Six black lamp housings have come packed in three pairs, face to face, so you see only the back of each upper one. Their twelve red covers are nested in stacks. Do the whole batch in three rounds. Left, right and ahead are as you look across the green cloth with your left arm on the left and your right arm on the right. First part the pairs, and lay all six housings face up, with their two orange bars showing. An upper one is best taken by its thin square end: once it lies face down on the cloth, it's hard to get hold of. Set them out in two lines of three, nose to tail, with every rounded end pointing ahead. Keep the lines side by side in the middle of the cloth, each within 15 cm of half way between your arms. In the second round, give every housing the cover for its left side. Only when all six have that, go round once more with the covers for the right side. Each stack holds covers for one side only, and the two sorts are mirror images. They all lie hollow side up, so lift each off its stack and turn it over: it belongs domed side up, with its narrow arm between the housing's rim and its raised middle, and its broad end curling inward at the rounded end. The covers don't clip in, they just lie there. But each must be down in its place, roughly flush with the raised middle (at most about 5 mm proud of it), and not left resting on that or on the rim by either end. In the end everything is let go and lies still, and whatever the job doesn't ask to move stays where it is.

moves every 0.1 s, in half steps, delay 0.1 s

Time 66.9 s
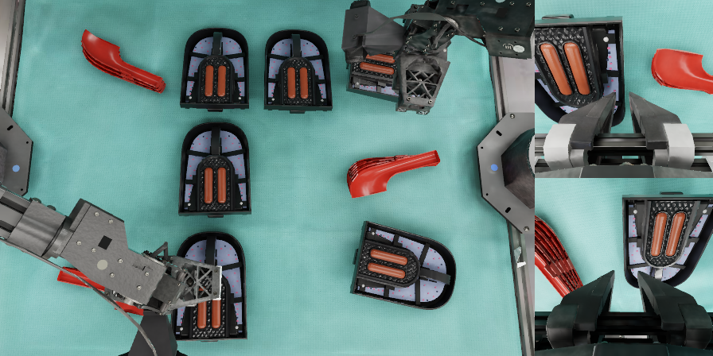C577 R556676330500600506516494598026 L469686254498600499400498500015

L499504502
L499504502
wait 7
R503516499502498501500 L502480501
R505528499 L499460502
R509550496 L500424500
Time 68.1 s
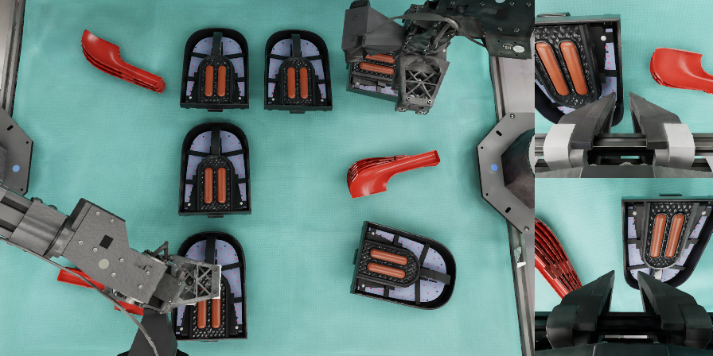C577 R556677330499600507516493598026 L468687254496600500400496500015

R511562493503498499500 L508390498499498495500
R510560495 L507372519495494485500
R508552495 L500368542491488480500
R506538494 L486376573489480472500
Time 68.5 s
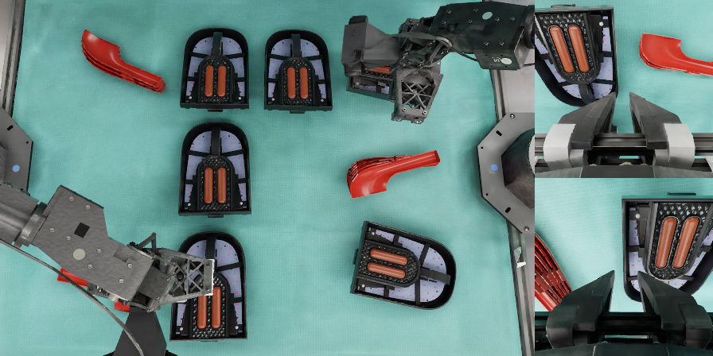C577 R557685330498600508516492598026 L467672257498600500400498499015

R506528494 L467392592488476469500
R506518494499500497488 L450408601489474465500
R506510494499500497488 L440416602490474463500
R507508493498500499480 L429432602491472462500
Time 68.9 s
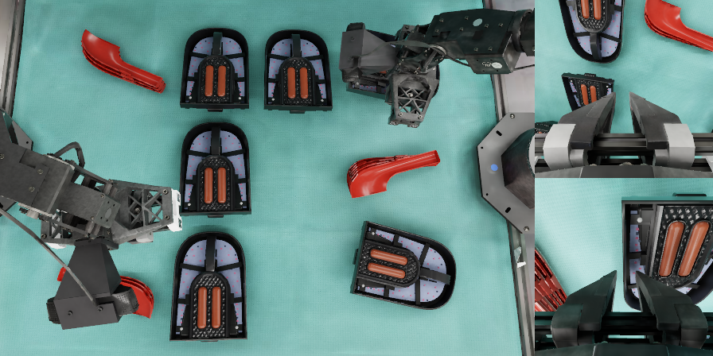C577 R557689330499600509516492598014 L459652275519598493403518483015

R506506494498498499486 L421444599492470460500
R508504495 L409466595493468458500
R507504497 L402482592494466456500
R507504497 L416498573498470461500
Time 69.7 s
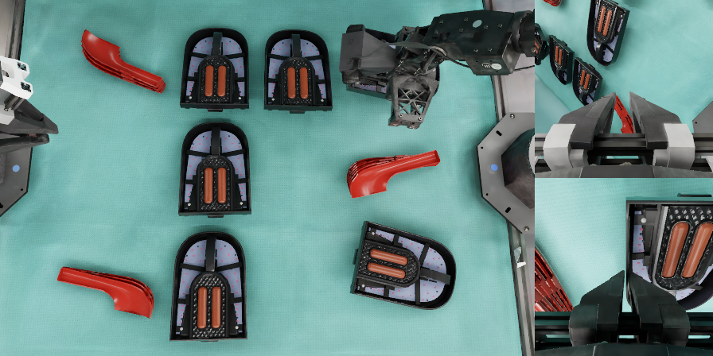C577 R557690330498600508515492598002 L435644300557582500427551456015

R505502499 L505502499
R504502498 L505504499
R504502498 L505504499
R505502499 L505504499
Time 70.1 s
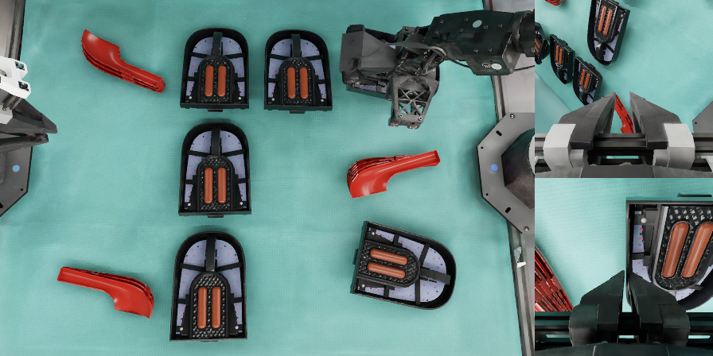C577 R557690330498600508515492599002 L434644300558582500427552455015

R505502499 L503502499
hold
hold
hold
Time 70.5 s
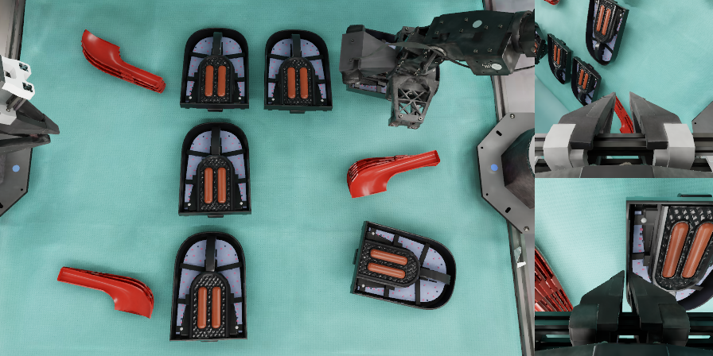C577 R557690330498600508515492599002 L435644300557582500426551455015

R504476498
R504452498
R503412499
R490380505
R478360505505492508499
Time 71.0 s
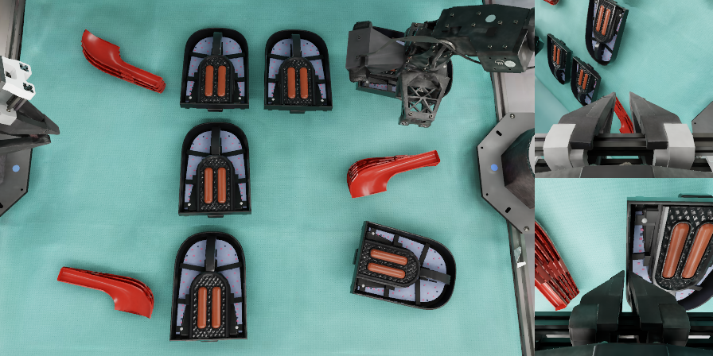C577 R560680328502600506515493599002 L435644300557582500426551455015

R473356502503484507499
R456386487503458507499
R438414474501434505499
R430448462501420505499
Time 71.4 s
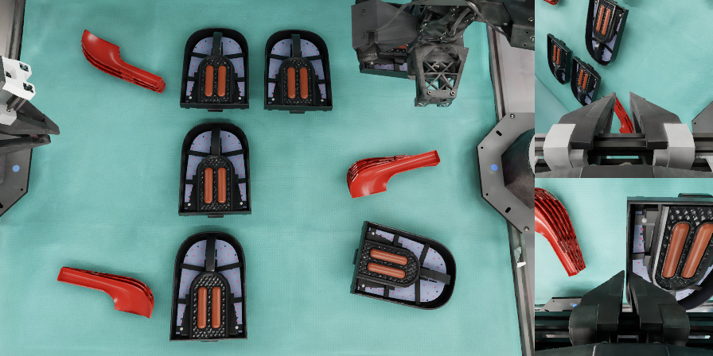C577 R556662327500600507493493600002 L435644300557582500426551455015

R427466458501418505499
R428480456500418504499
R428482454500418504499
R429484447500418504499
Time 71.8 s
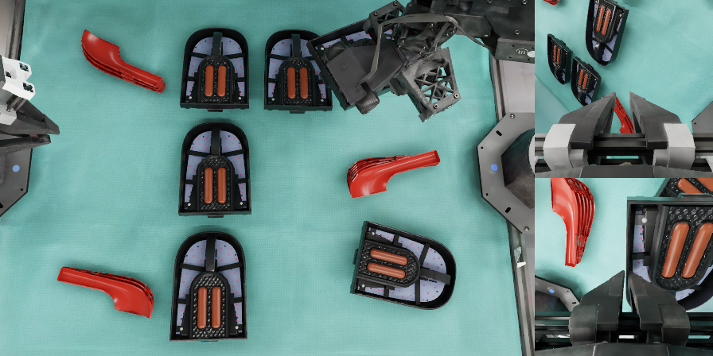C577 R547660320498600505444494583002 L435644300557582500426551455015

R431482444500418504499
R434484439500418504499
R436484435500418504499
R440500433499418506499
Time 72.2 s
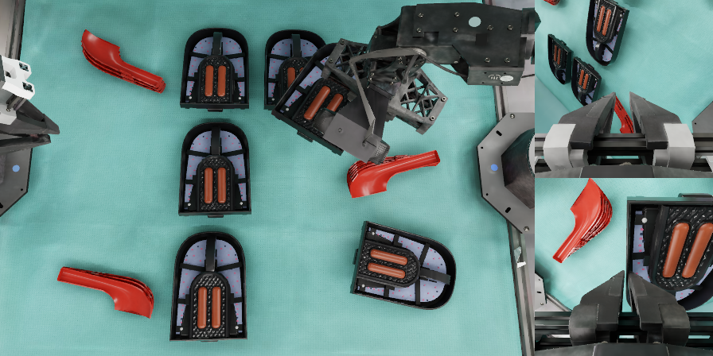C577 R539660313496600503413495550002 L435644300557582500426551455015

R441514431499418506499
R452546448499442506499
R464570464499464506499
R478586482499486506499
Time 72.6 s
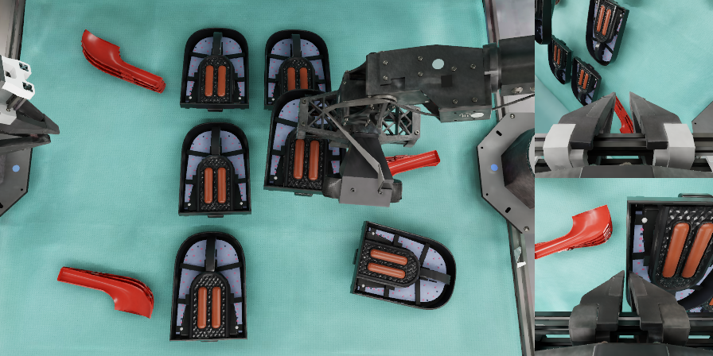C577 R531668304494600500400494506002 L435644300557582500426551455015

R489592491500494504499
R493578493
R493562493
R493534493
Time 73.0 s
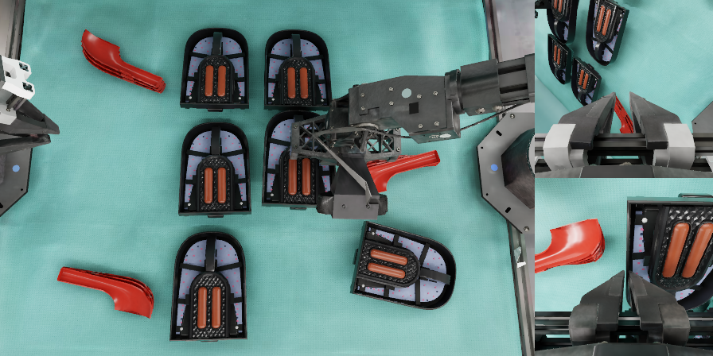C577 R531682304494600500400494505002 L435644300557582500426551455015

R491510495
R493498496
R493494496
R494494494
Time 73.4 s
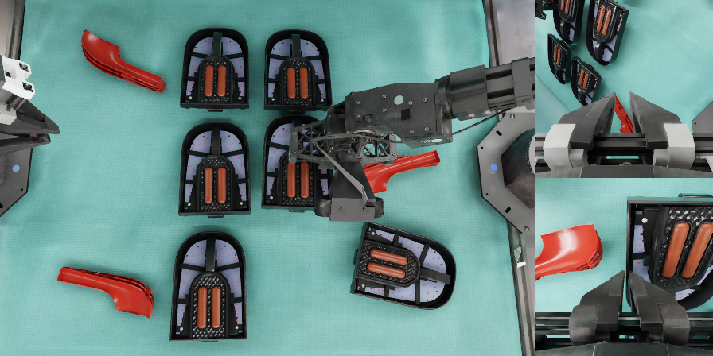C577 R530686304494600500400494504002 L435644300557582500426551455015

R494494494
R494494494
R495494497
R494494499
R496494500
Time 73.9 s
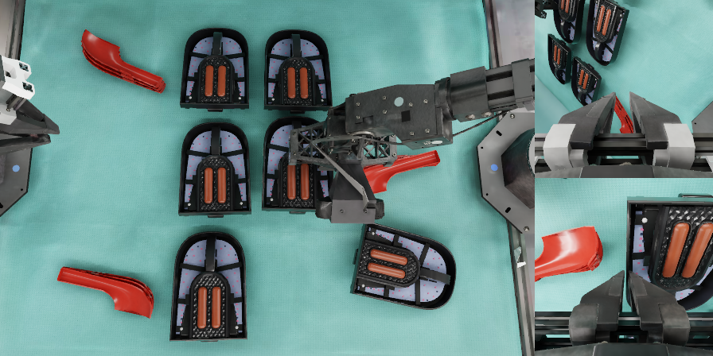C577 R530686303494600500400494504002 L435644300557582500426551455015

R496494500
R496494500
R496496500
R496496500
R496496500
R496496500
R497496501
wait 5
R500506500
R500512500
R500516500
R503520499
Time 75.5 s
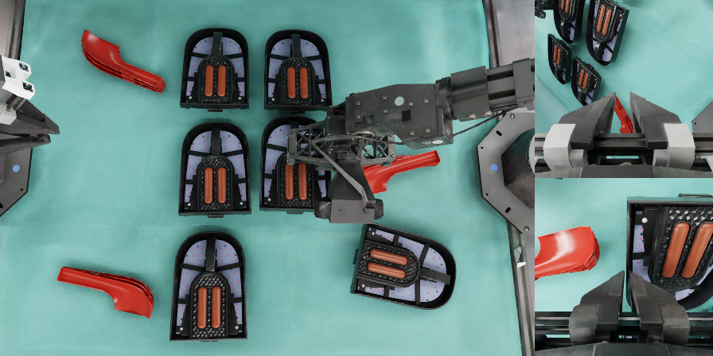C577 R529685303491600500400491504002 L435644300557582500426551455015

R507526500
R509530501
R512526500500502493499
R516524500500502493499
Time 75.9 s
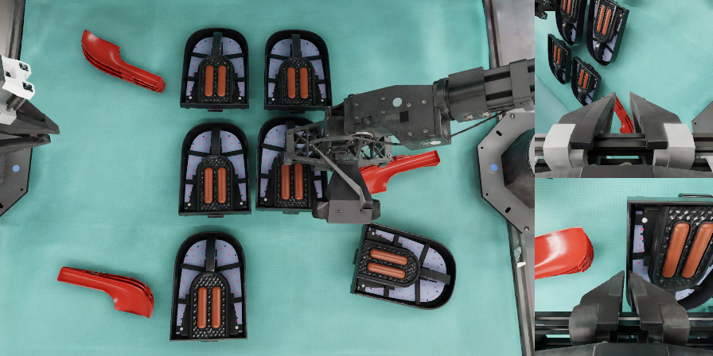C577 R528686303490599500401490504002 L435644300557582500426551455015

R514520499500502493514
R516520500500500493514
R516520500500500493511
R516520500500502493500
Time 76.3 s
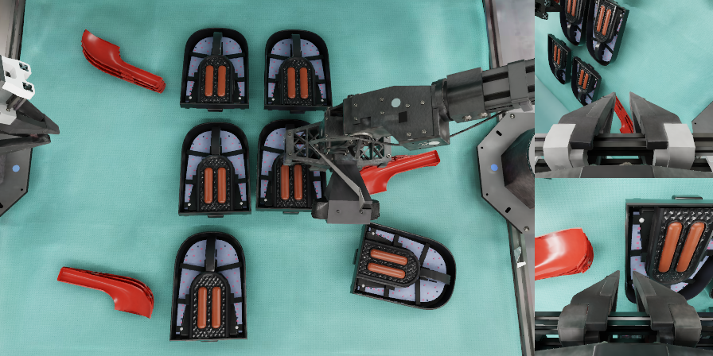C577 R528687303490599500401490504014 L435644300557582500426551455015

R513516501500502493500
R509510501
R506506501
R504504500
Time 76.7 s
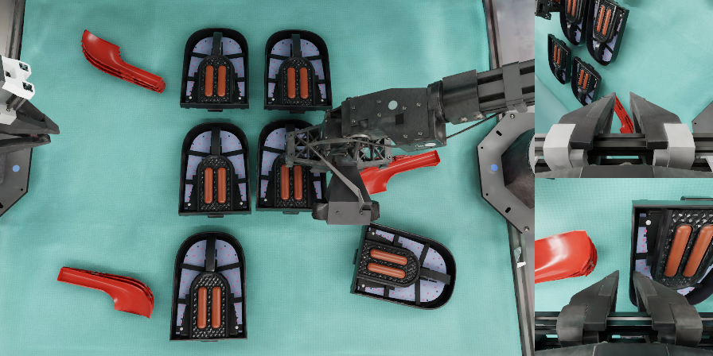C577 R529688303492600500400492504015 L435644300557582500426551455015

hold
hold
hold
R500478500
R500458500
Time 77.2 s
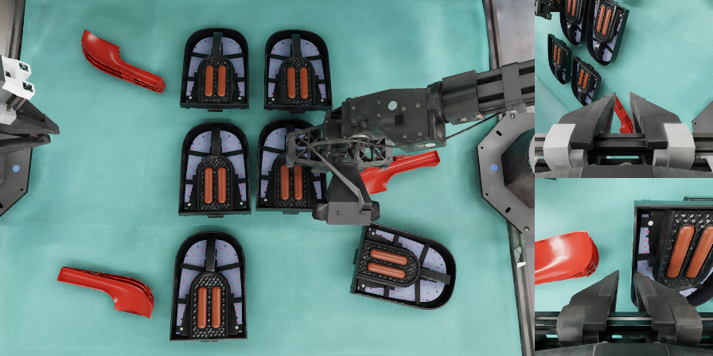C577 R530689303494600500400494504015 L435644300557582500426551455015

R498420499
R490390497500502507500
R491398464500528507500
R495422431499554506500
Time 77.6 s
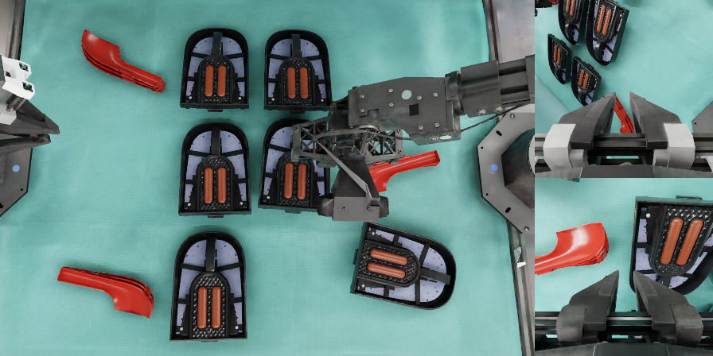C577 R532678302496600500400496509015 L435644300557582500426551455015

R503450403500566504500
R507466396500570504500
R513474398500572504500
R516476400499572506500
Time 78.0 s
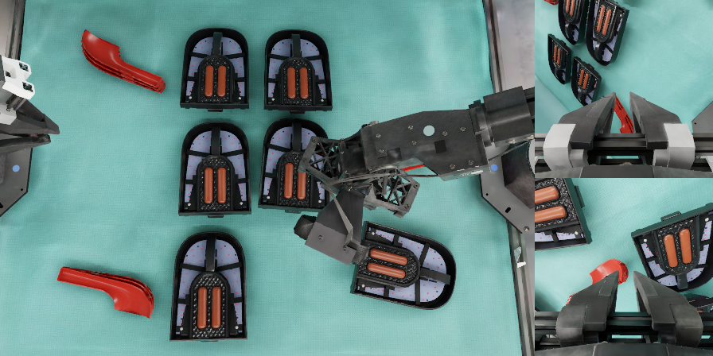C577 R535672286498600502414497551015 L435644300557582500426551455015

R522476403499572506505
R528476404499572506505
R535478409500574504500
R541478410500574504500
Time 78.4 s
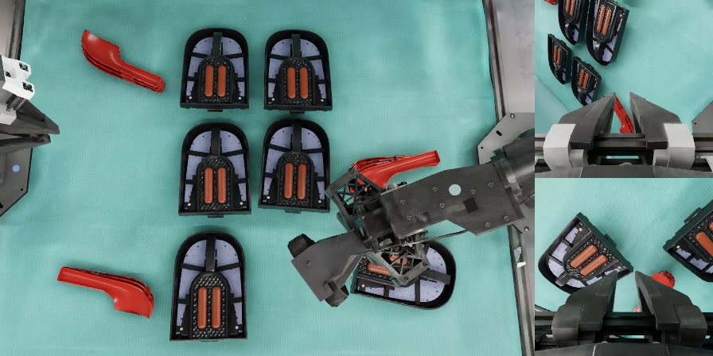C577 R540671269499600504449496586020 L435644300557582500426551455015

R545480415501572505500
R551480416500572507500
R555492421500572507500
R559506426500570504500
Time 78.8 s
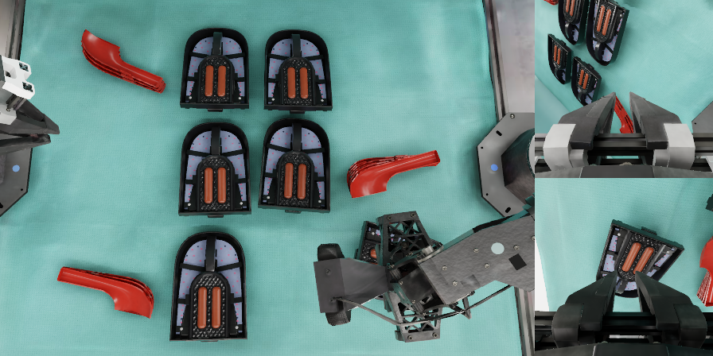C577 R548670253501600506498494600020 L435644300557582500426551455015

R540528450500548504505
R523546470500526504505
R505538489500510504500
R499518495
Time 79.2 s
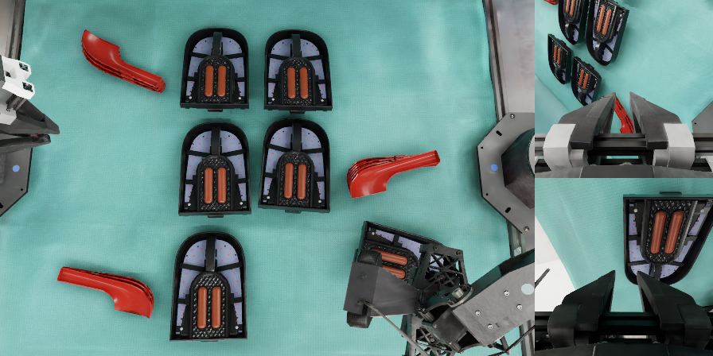C577 R554676244502600505527494596024 L435644300557582500426551455015

R497504498
hold
hold
R501516498
R504530498503496502500
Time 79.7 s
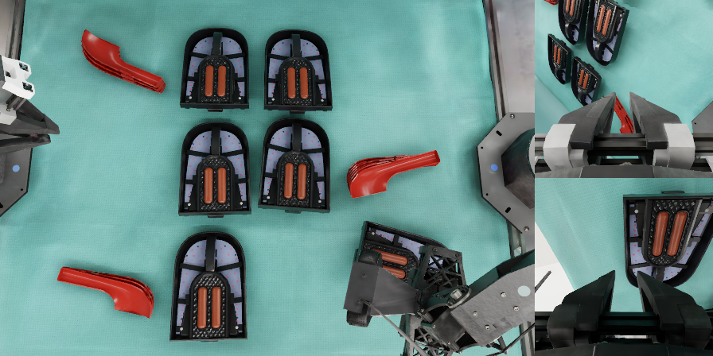C577 R554676244501600505528495596024 L435644300557582500426551455015

R505540499
R505542499
R503536499503498502500
R503528499
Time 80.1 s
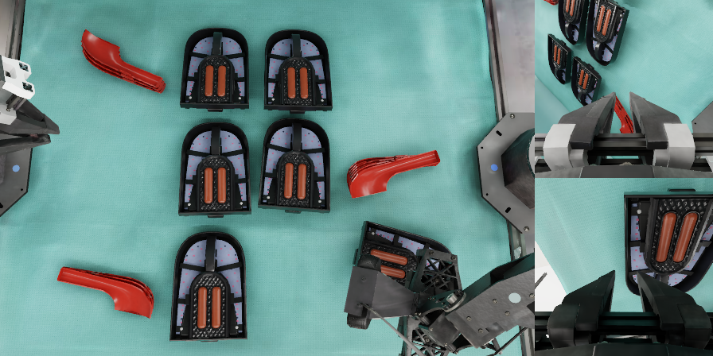C577 R555683244500600507526493596024 L435644300557582500426551455015

R501522498
R500518500
R499518502
R499518502
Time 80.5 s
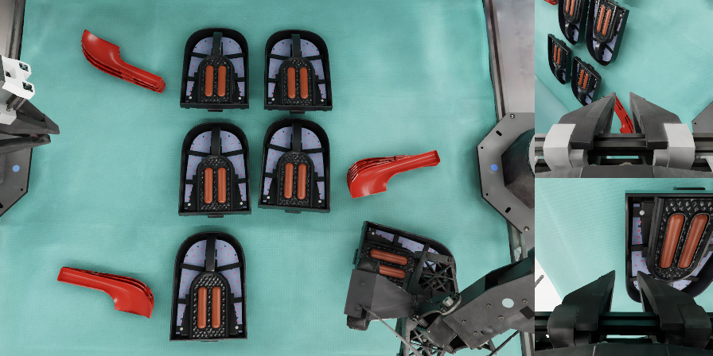C577 R555687244500600508526492596024 L435644300557582500426551455015

R499512502
R499512502
R499512502
R499508502500500500487
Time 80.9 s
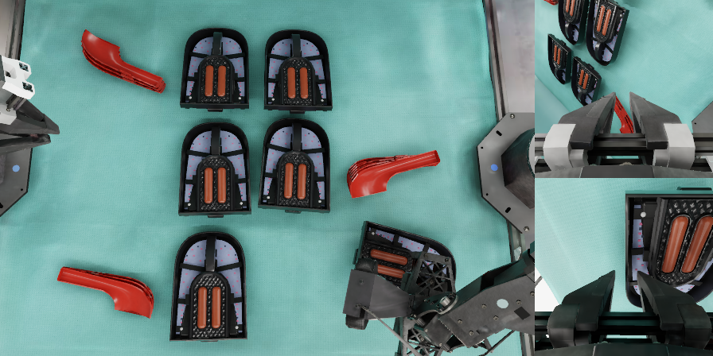C577 R555690244500600508526492596024 L435644300557582500426551455015

R499504502500500500487
R499500502500500500493
hold
hold
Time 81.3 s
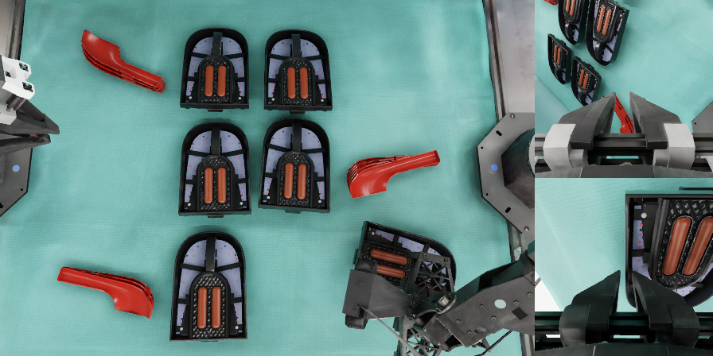C577 R555690244500600508526492596012 L435644300557582500426551455015

hold
R499500502500500500488
R499500502500500500488
hold
hold
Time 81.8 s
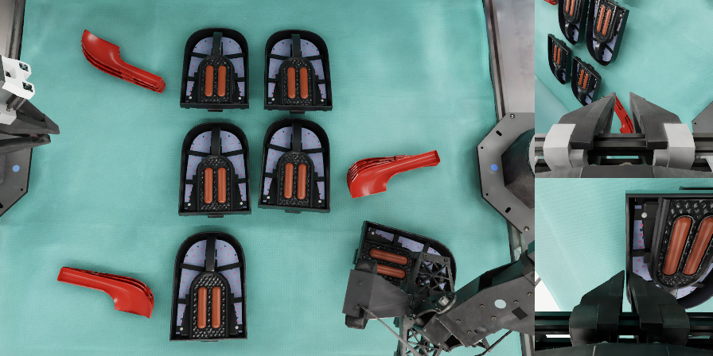C577 R555690244500600508526492596002 L435644300557582500426551455015

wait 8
R500480500
R500458500
R497418498499496502499
R488384493495492504499
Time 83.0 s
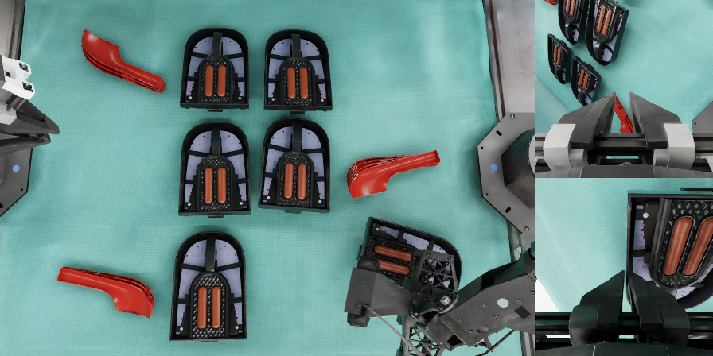C577 R557686246502599510525489596002 L435644300557582500426551455015

R470386491493468503499
R458402496493444503499
R448436501495432501499
R445460502493428503499
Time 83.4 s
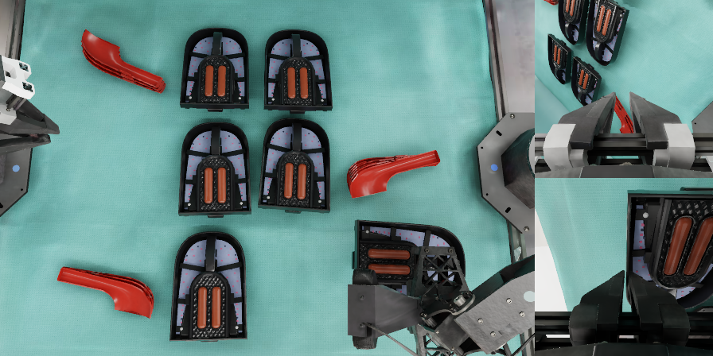C577 R554673246501600509500491600002 L435644300557582500426551455015

R444474503493426503499
R443484505493426503499
R445486506496428502499
R442488507495428504499
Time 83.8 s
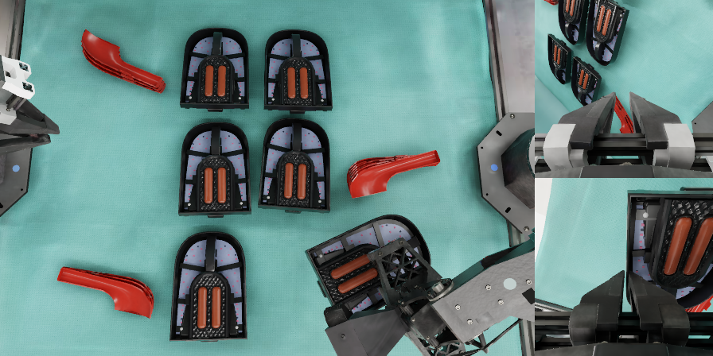C577 R548670248499600507453493588002 L435644300557582500426551455015

R444488508495426504499
R443488510495426504499
R442486511495426504499
R443486512495428504499
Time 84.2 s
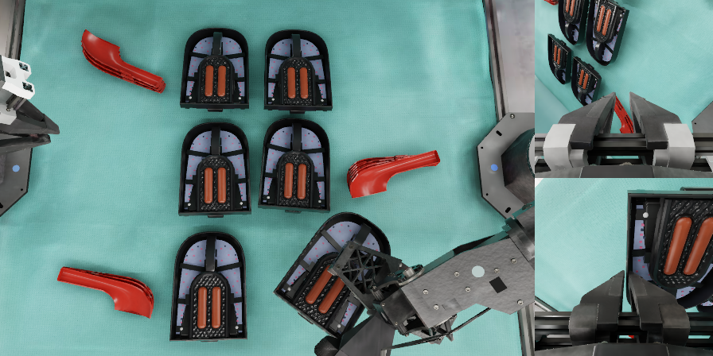C577 R541670253497600504417495555002 L435644300557582500426551455015

R443502512497428505499
R444518515497428505499
R455548508497450505499
R464570501496470507499
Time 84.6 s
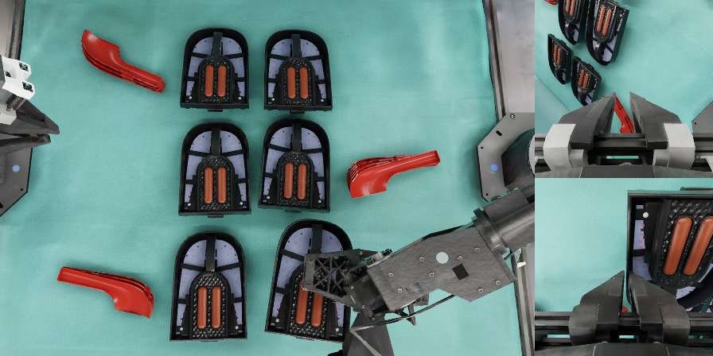C577 R533673257495600502401495513002 L435644300557582500426551455015

R479568496495488504499
R489558498
R494530499
R496510500
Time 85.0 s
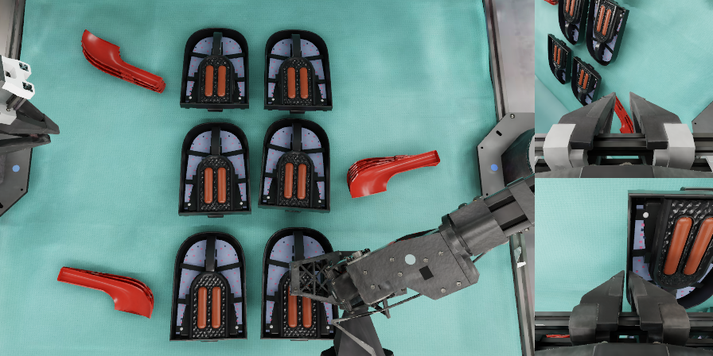C577 R530684257494600500400494503002 L435644300557582500426551455015

R496498500
R496496500
R497496498
R497496498
R496496500
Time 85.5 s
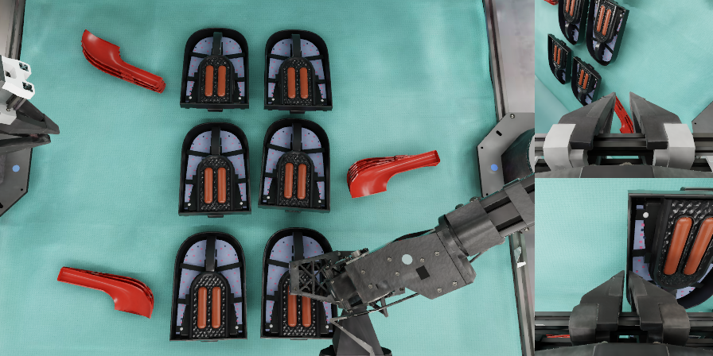C577 R530685257494600500400494503002 L435644300557582500426551455015

R497496498
R498496499
R498496499
R498496499
R498496499
R498496499
R498496499
R498496499
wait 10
R498504499
R498512499
R498514499
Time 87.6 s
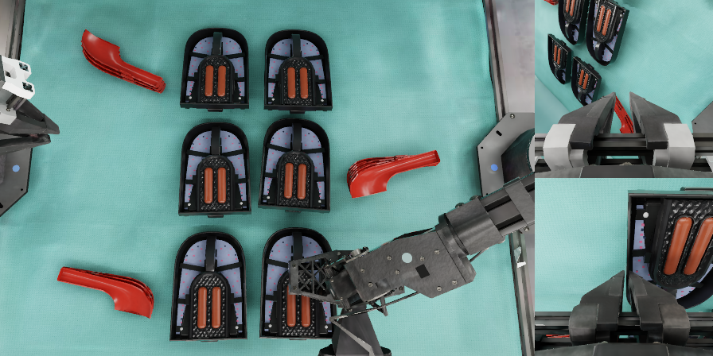C577 R530685257493600499400493504002 L435644300557582500426551455015

R500520500
R503526502
R505530503
R509530505
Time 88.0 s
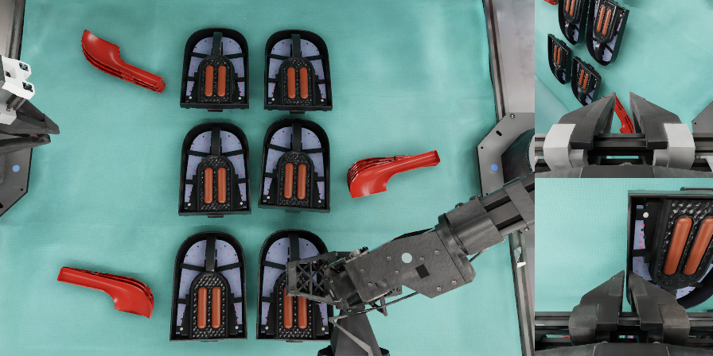C577 R528686257491600498400491504002 L435644300557582500426551455015

R510526506
R510522506503500495514
R513522506503500495514
R512522507503500495511
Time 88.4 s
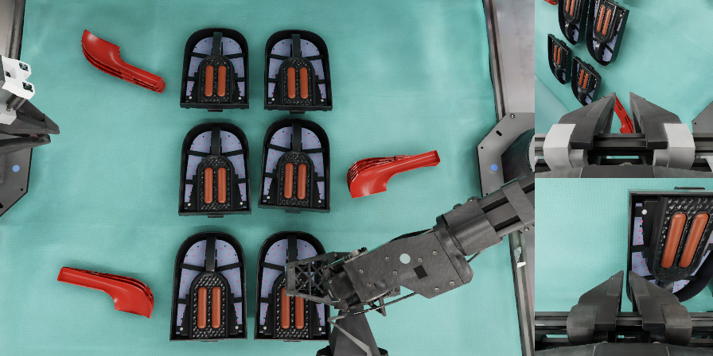C577 R528686256490600498401491504014 L435644300557582500426551455015

R513524506503500495500
R511520505503500495500
R508514502
R503506502
